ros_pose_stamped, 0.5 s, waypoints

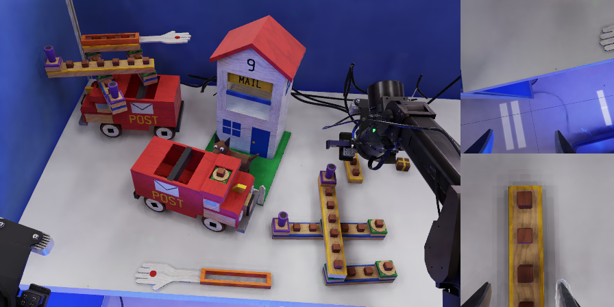R 601 -322 57, 50 -3 -87, -7 -100 -1, 45. L 254 262 151, 58 -1 -82, -26 -95 -17, 44. Camera 8 -6 701, 68 -4 -73, -2 -100 3
right_pose: {position: {x: 0.6008, y: -0.3220, z: 0.0568}, orientation: {x: 0.966, y: -0.035, z: 0.257, w: 0.006}}
right_gripper: {position: 0.0447}
left_pose: {position: {x: 0.2537, y: 0.2623, z: 0.1513}, orientation: {x: -0.940, y: 0.154, z: -0.300, w: 0.044}}
left_gripper: {position: 0.0443}

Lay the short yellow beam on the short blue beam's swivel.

right_pose: {position: {x: 0.6251, y: -0.3220, z: 0.0198}, orientation: {x: 0.966, y: -0.030, z: 0.257, w: 0.005}}
right_gripper: {position: 0.0448}
left_pose: {position: {x: 0.2537, y: 0.2623, z: 0.1515}, orientation: {x: -0.940, y: 0.155, z: -0.300, w: 0.044}}
left_gripper: {position: 0.0447}
